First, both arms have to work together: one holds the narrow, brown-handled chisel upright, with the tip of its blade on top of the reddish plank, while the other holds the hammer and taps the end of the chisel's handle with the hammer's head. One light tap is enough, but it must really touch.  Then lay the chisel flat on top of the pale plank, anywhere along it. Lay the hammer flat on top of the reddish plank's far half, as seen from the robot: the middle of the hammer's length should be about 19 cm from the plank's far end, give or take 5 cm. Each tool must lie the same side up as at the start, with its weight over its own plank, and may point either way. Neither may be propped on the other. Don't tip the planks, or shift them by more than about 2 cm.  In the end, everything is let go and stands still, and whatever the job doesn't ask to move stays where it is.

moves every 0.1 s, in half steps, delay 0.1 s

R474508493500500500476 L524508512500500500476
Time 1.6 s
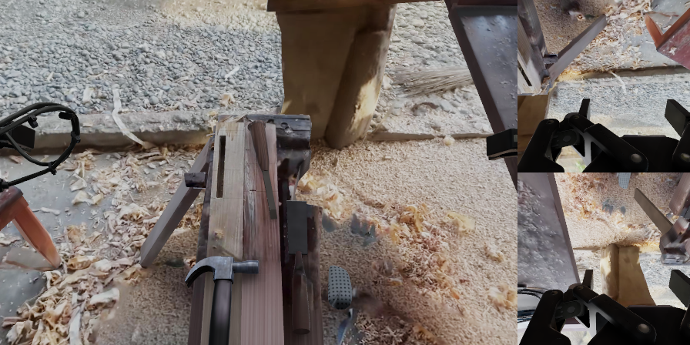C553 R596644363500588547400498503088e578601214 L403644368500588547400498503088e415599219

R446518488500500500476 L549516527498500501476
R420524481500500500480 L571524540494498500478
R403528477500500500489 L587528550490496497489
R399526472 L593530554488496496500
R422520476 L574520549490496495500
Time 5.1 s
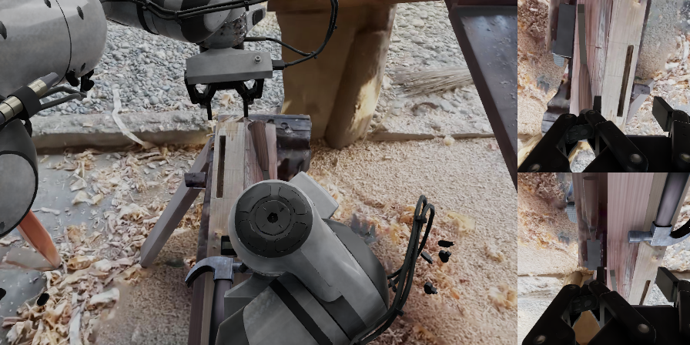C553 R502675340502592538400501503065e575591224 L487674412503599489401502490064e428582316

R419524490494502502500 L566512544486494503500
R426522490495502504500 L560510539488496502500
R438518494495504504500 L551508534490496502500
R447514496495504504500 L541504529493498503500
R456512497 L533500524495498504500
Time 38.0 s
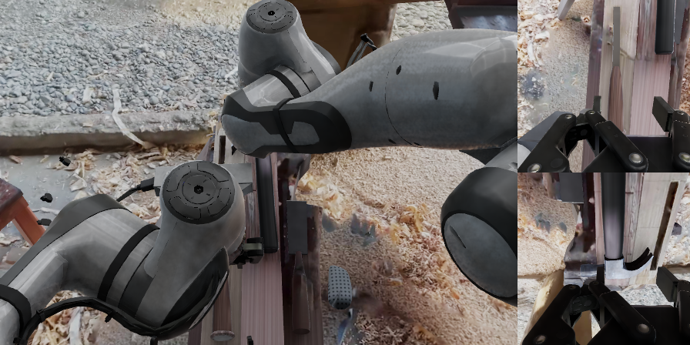C553 R501687413495597525400495502065e561579303 L483682339499596526600500504065e420595223

R509456507 L498496484
R509456507 L498496484
R509456507 L498496484
R507460506 L498496484
R505472502 L499496485
R502488499 L498498490
L496500495
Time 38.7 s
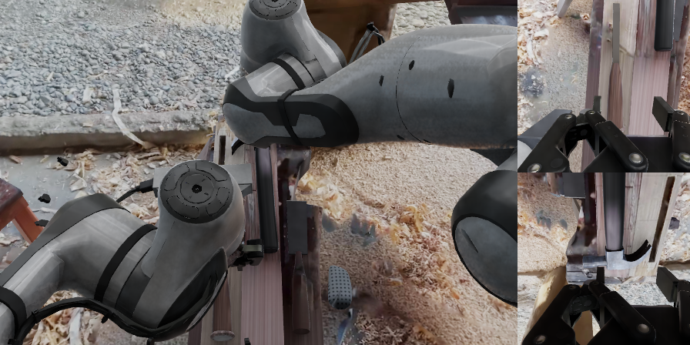C553 R502681414495596526400494502065e562579301 L483681337499597525600500504065e419596222

L495502498
L494504500
L494506502
L494506502
L494506502
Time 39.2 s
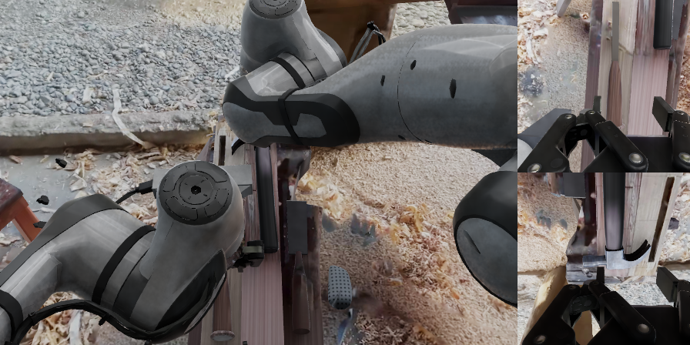C553 R502681414495596526400495501065e562579301 L483681337499597525600500504065e418596222

L494506502
L494504502
L496504501
hold
hold
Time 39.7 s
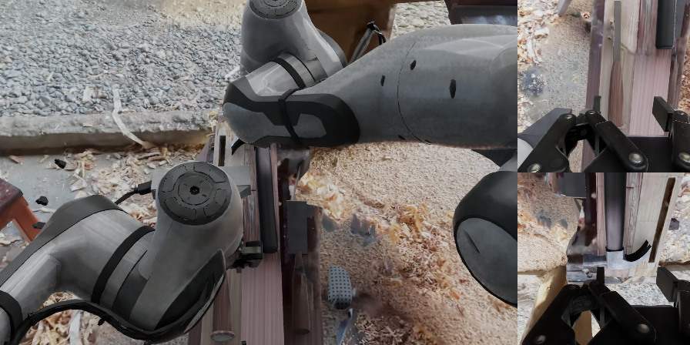C553 R502682414495596526400495501065e562579301 L483682337499597525600500505065e418596222

hold
hold
hold
hold
hold
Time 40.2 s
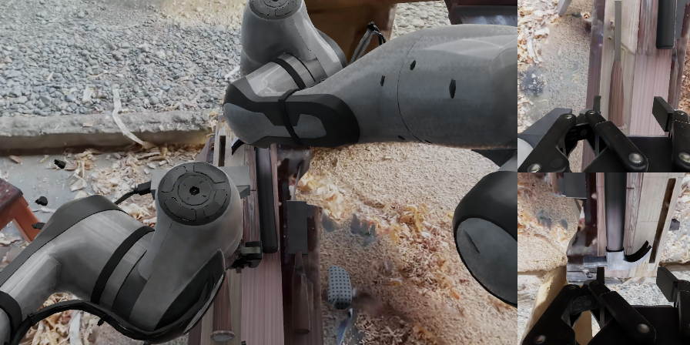C553 R502682414495596526400495501065e562579301 L482682336499597525600500505065e418596222

hold
hold
hold
hold
hold
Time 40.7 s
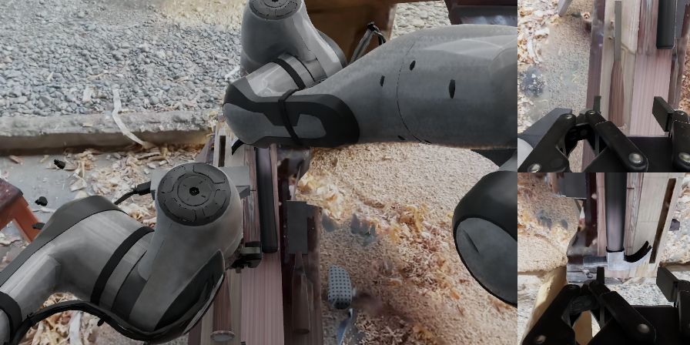C553 R502682414495596526400495501065e562579301 L482682336499597525600500505065e418596222

done
